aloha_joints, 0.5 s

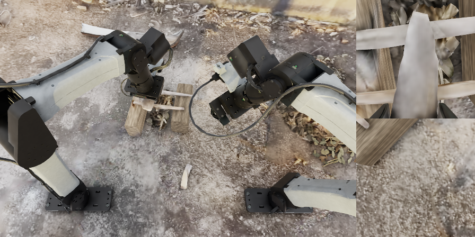R joints 37 74 72 -65 0 0, 231 -138 199, 32 24 -92, 60 -80 0, 97. L joints -38 102 90 -68 -4 -23, 297 92 144, 18 -6 -98, -25 -97 1, 34. Camera -80 -6 711, 46 1 -89, 1 -100 -1
[-0.663, 1.774, 1.563, -1.181, -0.066, -0.405, 0.35, 0.638, 1.287, 1.258, -1.137, -0.003, -0.002, 0.99]

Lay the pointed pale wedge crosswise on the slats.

[-0.660, 1.790, 1.592, -1.161, -0.108, -0.456, 0.29, 0.638, 1.287, 1.258, -1.137, -0.003, -0.002, 1.00]
